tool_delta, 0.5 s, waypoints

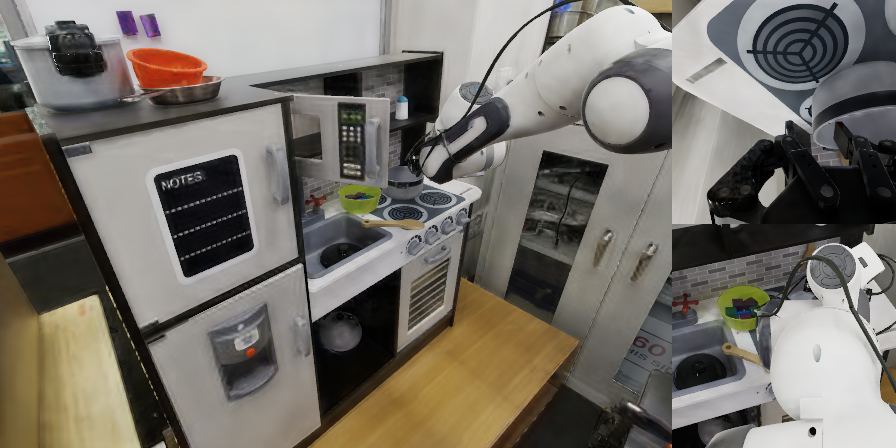R 243 401 987, -9 75 66, -99 0 -13, 45. Camera 468, -2 50 87, 100 4 0

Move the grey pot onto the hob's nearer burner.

R495503531500500500501
